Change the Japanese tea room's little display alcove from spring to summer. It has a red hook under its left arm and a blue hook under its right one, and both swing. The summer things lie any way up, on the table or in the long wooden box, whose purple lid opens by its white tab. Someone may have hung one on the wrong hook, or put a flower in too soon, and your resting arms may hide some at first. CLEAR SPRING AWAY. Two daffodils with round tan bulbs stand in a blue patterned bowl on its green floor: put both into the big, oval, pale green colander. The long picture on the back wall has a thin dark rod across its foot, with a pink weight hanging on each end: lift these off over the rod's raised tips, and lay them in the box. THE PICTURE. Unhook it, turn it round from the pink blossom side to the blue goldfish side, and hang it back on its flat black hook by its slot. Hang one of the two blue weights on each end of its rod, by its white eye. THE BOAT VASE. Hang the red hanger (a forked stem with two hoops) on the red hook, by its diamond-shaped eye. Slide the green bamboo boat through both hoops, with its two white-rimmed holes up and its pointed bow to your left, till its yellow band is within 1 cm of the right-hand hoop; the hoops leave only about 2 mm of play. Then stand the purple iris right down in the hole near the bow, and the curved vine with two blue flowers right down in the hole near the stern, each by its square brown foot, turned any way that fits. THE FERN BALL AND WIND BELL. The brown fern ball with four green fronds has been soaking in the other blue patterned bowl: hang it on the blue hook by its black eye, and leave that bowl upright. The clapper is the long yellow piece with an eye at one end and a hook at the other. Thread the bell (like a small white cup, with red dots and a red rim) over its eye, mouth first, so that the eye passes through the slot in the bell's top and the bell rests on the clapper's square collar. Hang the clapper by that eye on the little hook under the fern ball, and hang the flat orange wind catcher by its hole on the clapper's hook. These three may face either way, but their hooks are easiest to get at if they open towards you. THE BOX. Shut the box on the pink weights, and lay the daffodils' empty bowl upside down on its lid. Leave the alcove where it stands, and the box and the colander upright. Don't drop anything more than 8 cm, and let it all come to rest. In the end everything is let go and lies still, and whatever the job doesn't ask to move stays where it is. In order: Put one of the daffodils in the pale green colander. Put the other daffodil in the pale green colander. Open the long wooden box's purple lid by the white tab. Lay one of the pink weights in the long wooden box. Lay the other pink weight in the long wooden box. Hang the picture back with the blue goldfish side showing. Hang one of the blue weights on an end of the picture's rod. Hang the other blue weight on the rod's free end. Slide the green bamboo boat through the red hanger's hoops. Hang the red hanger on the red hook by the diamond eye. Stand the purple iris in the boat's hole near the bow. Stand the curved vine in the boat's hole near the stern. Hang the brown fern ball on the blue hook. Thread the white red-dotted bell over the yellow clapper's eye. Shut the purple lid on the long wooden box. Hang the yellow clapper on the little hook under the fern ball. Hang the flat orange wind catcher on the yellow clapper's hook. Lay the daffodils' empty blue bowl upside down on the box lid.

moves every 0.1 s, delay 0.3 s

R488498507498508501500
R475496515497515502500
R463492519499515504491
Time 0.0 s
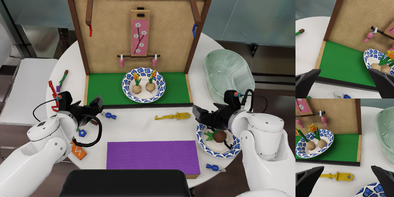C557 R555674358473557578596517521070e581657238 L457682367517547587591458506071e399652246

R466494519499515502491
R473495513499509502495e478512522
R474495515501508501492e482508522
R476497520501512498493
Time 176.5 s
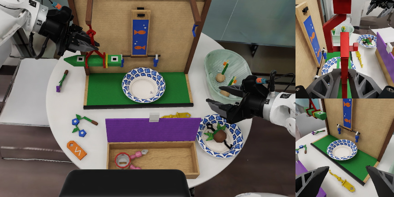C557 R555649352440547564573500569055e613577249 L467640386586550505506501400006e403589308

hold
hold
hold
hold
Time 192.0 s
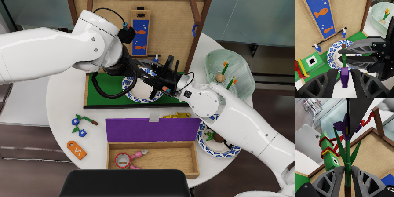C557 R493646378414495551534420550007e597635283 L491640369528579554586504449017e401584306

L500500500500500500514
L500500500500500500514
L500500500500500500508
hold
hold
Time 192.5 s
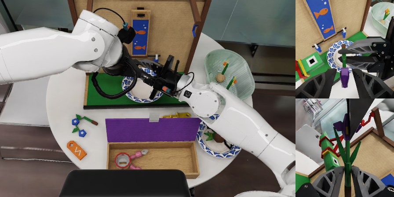C557 R493646378414495551534420550007e597635283 L491640369528579554586504449029e401584305

hold
L496488492
L491476484
L491474486
L490476485500500498500
L487475482499500497500
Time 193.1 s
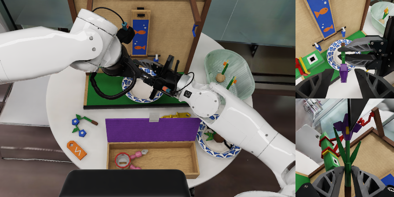C557 R493646378414495551534420550007e597635283 L490635366528580554586504449030e399582303

L486473482499501496500
R506495507498503504495 L484475482500501495500
R512490513496505508495 L481476482500500494500
R516488517496507509495 L480477481500501493500
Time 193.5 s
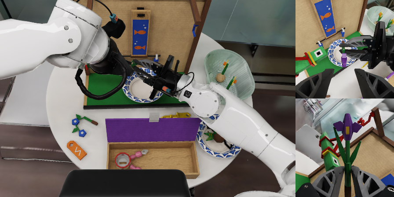C557 R493646378414495551534420550007e598635283 L485625358532579552586500449030e393579296

R511493512498505506495 L487484488500501495500
R501492504498505505495 L483487490501500495500
R496487501496507506495 L477486486502500494500
R492483498496507508495 L472484485503500493500
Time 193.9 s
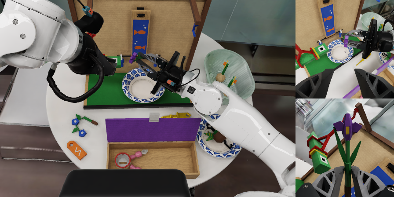C557 R498642383419489558546427551007e597635282 L478617352538576552585493448030e384581285

R495488498497505505495 L482490489502501495500
R488490493497505504495 L478495493503500495500
R482485491496508506495 L471498491505500493500
R475483486496508507495 L465498491506500492500
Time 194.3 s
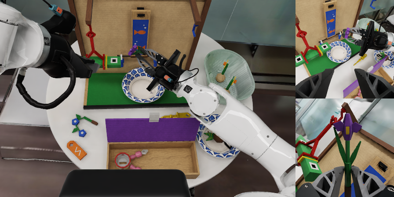C557 R496637383426487566556434550007e596637282 L469611346545571554584487447030e377586271

R483488490498505505495 L478500493503500495500
R480491490497505504495 L478506497504499496500
R476491490496508505495 L472510497507501495500
R468486483496507507495 L465514497507500495500
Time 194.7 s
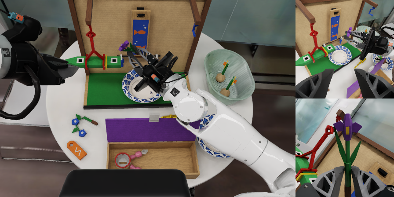C557 R489631379434485574566441546007e592642282 L458610343552562559582483446030e372593253

R479492489497505504495 L477510498504499497500
R478493491497505505495e472519502 L479514499503500497500
R476495493496508506495e461524502 L475518501506501497500
R469493489496508507495 L468522503506499497500
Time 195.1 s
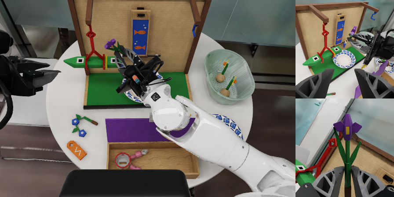C557 R480628375444485582574447542007e582649284 L447613342555553564581484443030e373598237

R480496493497505504495 L480515501503500498500e505496481
R480499496497504505495 L480517502502500498500e504493486
R480501500496508506495 L475521504505500499500
R473502498495508507495 L470527505504500499500
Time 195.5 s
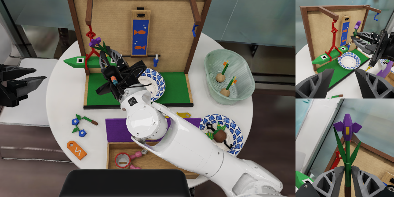C557 R471625372454486588582455536007e568656285 L438620343558545567579486441030e375600228

R483502499497505505495 L481519502
R485504502496504505495 L481519503501500501500
R484505506496507506495 L478523504503501503500
R480505506495508507495 L473529504502500503500
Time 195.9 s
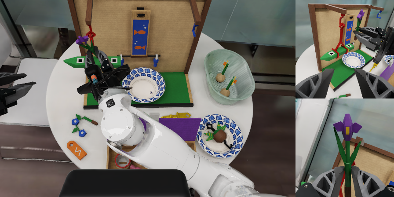C557 R463625371464487592589464529007e553661284 L429627344560540569578490439030e376598224

R486505504496505505495 L483520502
R488506507496504505495 L484521501499501504500
R489509513496507507495 L481526502498503507500
R486510514495508509495 L477531502496503508500
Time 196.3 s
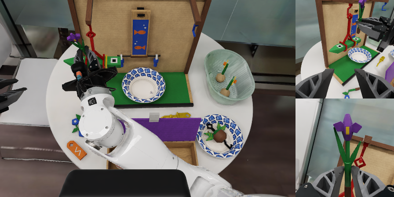C557 R458626373473490596593472523007e541662283 L421635345559539570578495437030e376598224

R487514518494508510495 L486518501497502504500
R490514520494507509495 L495506500
R493514519495506507495
R496507511497503505495
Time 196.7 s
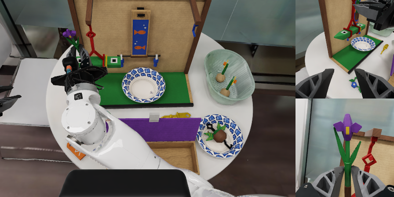C557 R453629379485494599598487514007e528661281 L413645346558547566575500434030e375597227

R497508507498502503495
R498509507499502502495e500496508
R498510507498502502495e502496510
R499507506
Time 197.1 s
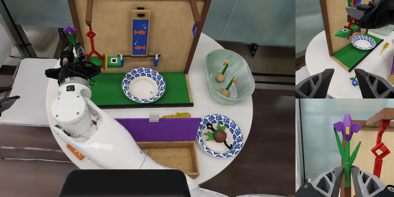C557 R451633384491498600599495509007e521659281 L413645346558547566575500434030e375597227

R499506504499501501495
R498506503
R499506504499501502495
R499506504
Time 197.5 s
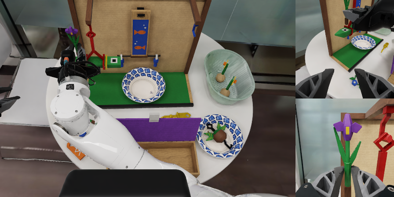C557 R450637387493500600600498507007e521657283 L413645346558547566575500434030e375597227

R499505503e503496509
R499502502e504497509
hold
hold
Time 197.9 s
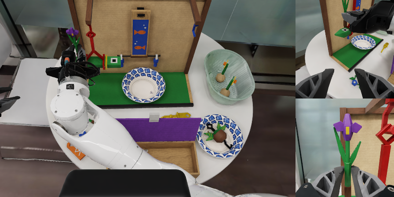C557 R450639388494501600600500506007e520657284 L413645346558547566575500434030e375597227

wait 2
R501504500500499501495
R502508499500498502495
R502511499
R500510499
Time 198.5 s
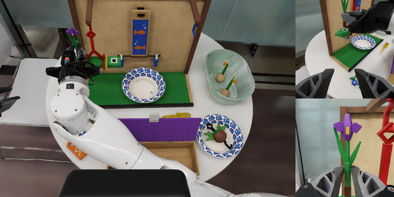C557 R450639389494500600600500506007e522657285 L413645346558547566575500434030e375597227

R499509499
R500509500e506500505
R500508500e507499506
R500506500
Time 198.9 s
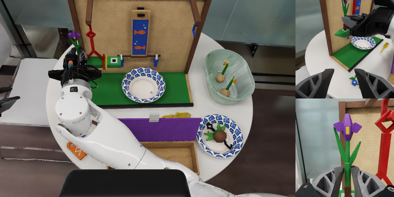C557 R450643388493500600600502507007e524658285 L413645346558547566575500434030e375597227

R500506500
R500507500
R500506500
R500503500
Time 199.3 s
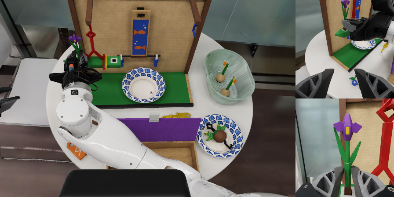C557 R450645388492500600600502508007e525657286 L413645346558547566575500434030e375597227

hold
hold
hold
R500501500500500500517
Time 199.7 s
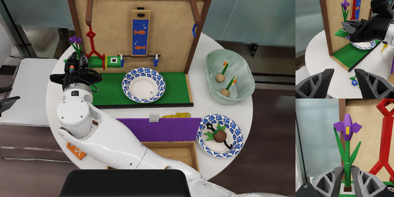C557 R450646388493500600600502507007e525658286 L413645346558547566575500434030e375597227

R500501500500500500517
R500501500500500500511
hold
hold
hold
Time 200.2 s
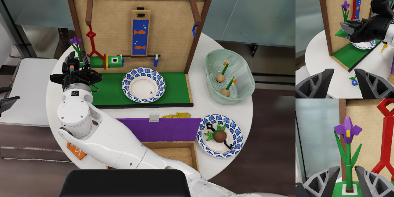C557 R450646388492500600600502508022e525658286 L413645346558547566575500434030e375597227

hold
hold
hold
hold
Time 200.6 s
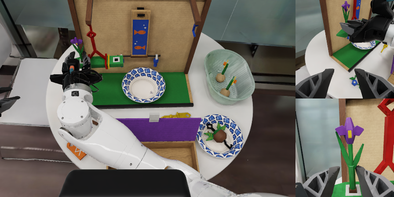C557 R450647388492500600600502508022e525658285 L413645346558547566575500434030e375597227

hold
R501500485
R502500470
R500499477
R500504479498497499500
R501511473495496498500
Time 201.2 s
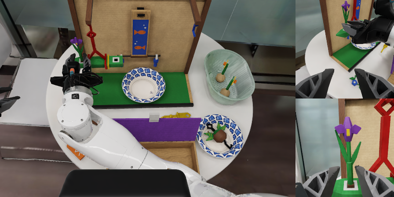C557 R451647383493500600600501507022e527659283 L413645346558547566575500434030e375597227

R500510476496496499500
R499513481493494496506
R499520481489491492506
R498520483488490492506
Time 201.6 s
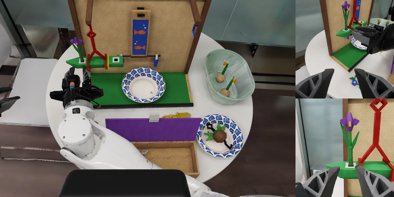C557 R451650374488505599599500512022e531663278 L413645346558547566575500434030e375597227

R498518487488491492500
R498516490488492491500
R498515491488492491500
R498514493487492491500
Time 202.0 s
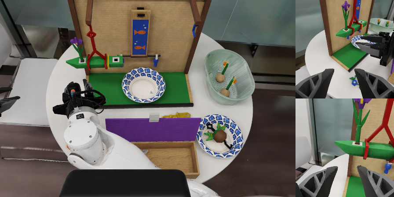C557 R450659367478522595597491524029e534664276 L413645346558547566575500434030e375597227

R497512494487492491500
R497512495488493491506
R497514495487493491506e509484538
R498515495487494491506
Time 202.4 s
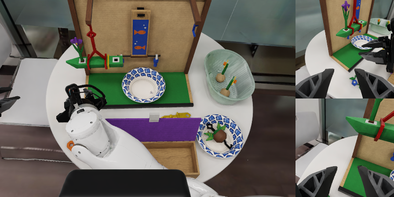C557 R450668363471546584590482541030e535663279 L413645346558547566575500434030e375597227

R501516495487493489500e517470554
R501518494486493489500e511469545
R502517495487494490500
R501519491486494491500
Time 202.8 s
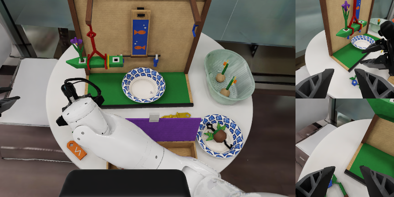C557 R448676359470567568582482554037e536656292 L413645346558547566575500434030e375597227

R501520488486495492500e500474526
R502521486486496494500
R503522485486497495500
R502516488490497497500e501485512
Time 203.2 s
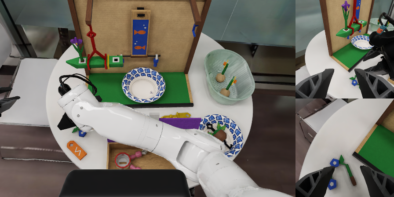C557 R448684353475583549575485565038e538646305 L413645346558547566575500434030e375597227

R501510491494498499500e505486511
R503510491495499500500
R503510490495499500500
R502508491496500500500e506490507
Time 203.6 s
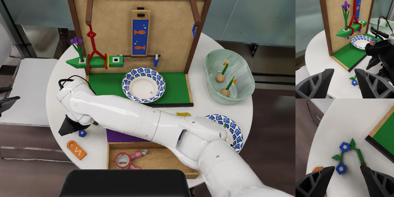C557 R449691348477591534572492569038e538640310 L413645346558547566575500434030e375597227

R501506492497500500500e506485511
R503504497499499499500
R502504496498499500500
R501504495497499500500
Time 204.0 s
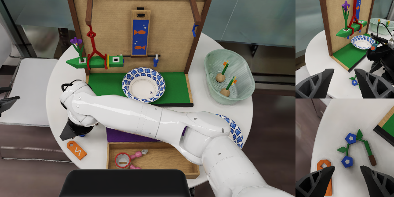C557 R449695344476593528572497570038e540638312 L413645346558547566575500434030e375597227

R501504495e504484510
R500504495498500500500e504479513
R503502500
hold
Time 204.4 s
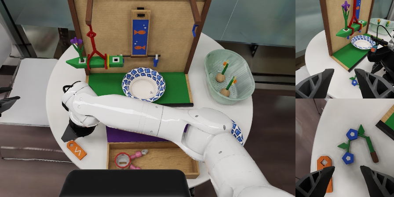C557 R449697341475594524571501570038e541635314 L413645346558547566575500434030e375597227

hold
hold
hold
R499510503
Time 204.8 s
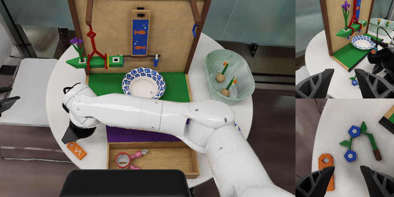C557 R450697341476594524571500570038e541632316 L413645346558547566575500434030e375597227

R498518506
R499521505501500500500
R499515503e497491505
R498512501e495487507
R499509505
R498509503
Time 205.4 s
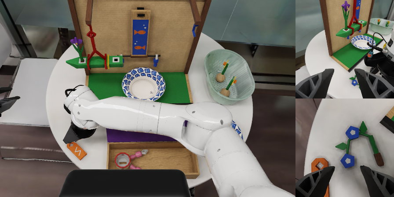C557 R449705343475594524571501570038e540632315 L413645346558547566575499434030e375597227

R498507502
R498507501e495492504
R498507501e495490505
R500506503
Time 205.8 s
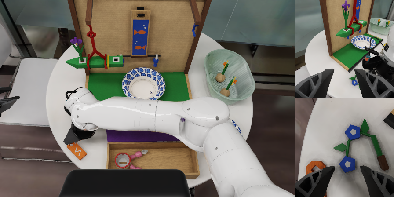C557 R448708345476594525571500570038e538629317 L413645346558547566575499434030e375597227

R499505501
R499503501500500500463
R499501499500500500463
R500501499500500500476
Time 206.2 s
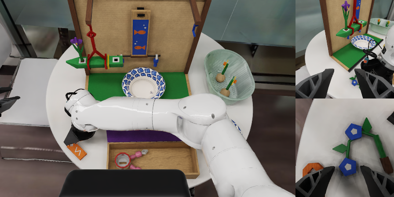C557 R448710345476594525571500570038e537628317 L413645346558547566575499434030e375597227

R500501499500499500476
R500501499500499500476
hold
hold
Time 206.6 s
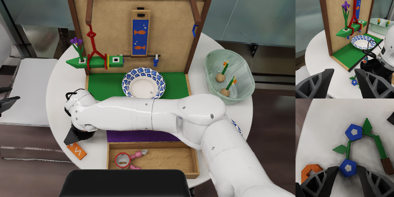C557 R448710346475594525571500570026e537628317 L413645346558547566575499434030e375597227

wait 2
R500485499
R499470500
R494452509501496508490
R494446515501492514490
R504448516503493516490
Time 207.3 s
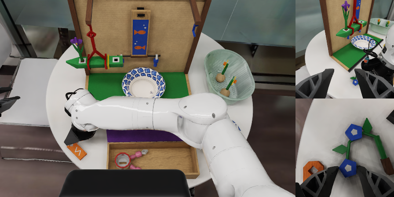C557 R448705345476594525571500571026e540626318 L413645346558547566575499434030e375597227

R508451511505495518490e546479502
R513457507505497518490e550483497
R517460507506497517490
R518464505506497518490
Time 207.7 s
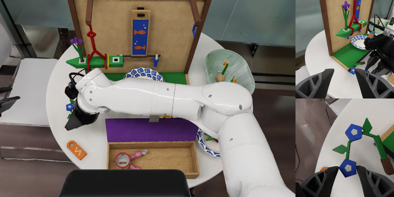C557 R448685350452585523562513577026e553619320 L413645346558547566575499434030e375597227

R519465505506497518490
R520469503506498518490
R520470504506498518490
R520472504505497517490
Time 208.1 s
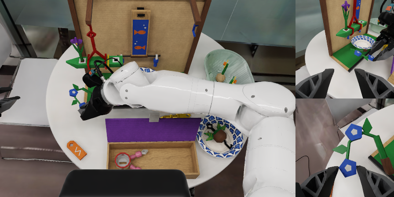C557 R456670353431567527553522582026e573615316 L413645346558547566575499434030e375597227

R520473507506498517490
R520475508506498518490e524508476
R520477507506497517490e519509478
R520479511506497517490
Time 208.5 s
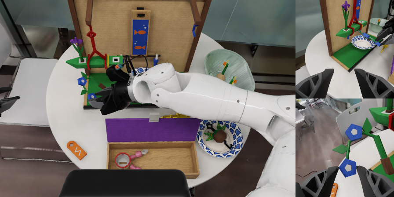C557 R463659354417548528544528585026e587615308 L413645346558547566575499434030e375597227

R520480513506497517490
R519483515505497517490
R517484516505496517490
R515486519504495517490
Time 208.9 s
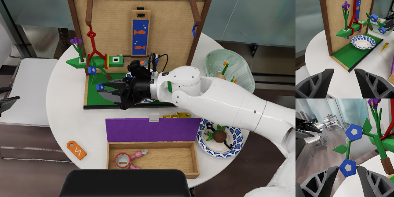C557 R471648357405518525529531591026e594619300 L413645346558547566575499434030e375597227

R513487520503494517490
R508494515502498509490
R505496515502498508490
R504492514502495511490
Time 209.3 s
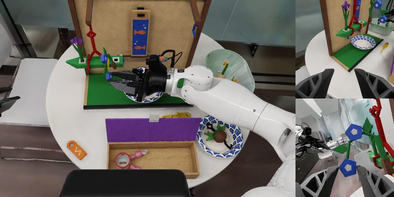C557 R477642363402492516512531594026e592622300 L413645346558547566575499434030e375597227

R505495517501497509490
R503496512501499506490
R502500508501499504490
R501502507500499504490
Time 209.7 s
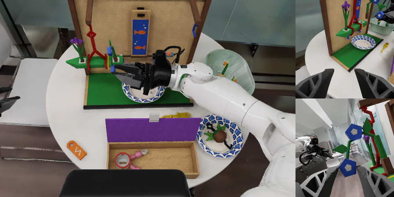C557 R479640368403480510503531595026e586626303 L413645346558547566575499434030e375597227

R501503508500499504490
R500503507500499503490
R500502507500499503490
R501502506501499504490e486509503
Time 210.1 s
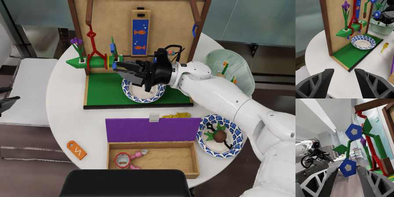C557 R480642370404475507499531595026e581629306 L413645346558547566575499434030e375597227

R501502506501500503490e488508502
R500500505
R500498503
R500498501
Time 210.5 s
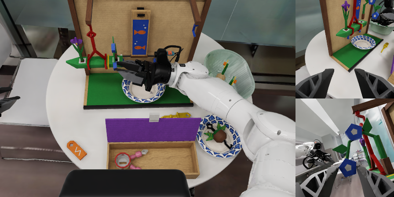C557 R480643372404471506496531595026e577631307 L413645346558547566575499434030e375597227

R500498501
R500498501
R500498501
R500498501
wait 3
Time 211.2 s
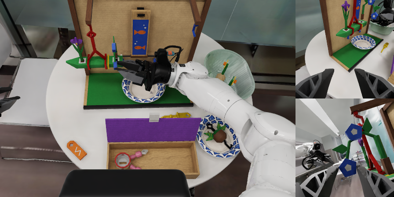C557 R480643372405470506497530595026e576632307 L413645346558547566575499434030e375597227

hold
R499504500499499500490
R499508499
R499510500
R500511500
R500510500
R501509500
